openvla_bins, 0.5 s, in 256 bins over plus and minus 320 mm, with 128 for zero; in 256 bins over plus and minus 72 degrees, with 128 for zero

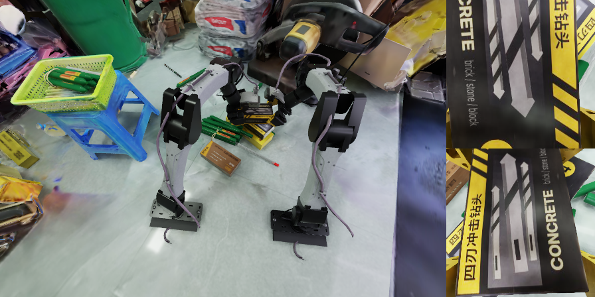R 202 -156 756, -65 35 67, 9 -84 53, 94. L 84 -155 759, 44 47 77, -11 87 -47, 94. Camera 712, -5 -47 -88

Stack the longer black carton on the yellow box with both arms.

125 117 101 139 130 131 255 116 118 108 136 130 122 255
